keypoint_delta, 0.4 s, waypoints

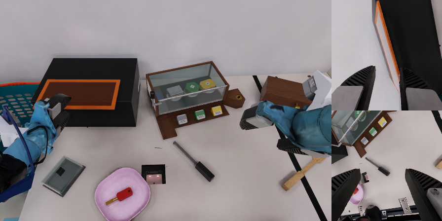R 209 382 247, -23 86 46, 88 39 -28, 79. L -272 448 377, 17 23 96, -29 94 -18, 41. Camera 752, 0 77 63, 100 0 0

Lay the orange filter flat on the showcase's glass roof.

R580488505551527511583455541 L502529516532483500497487498
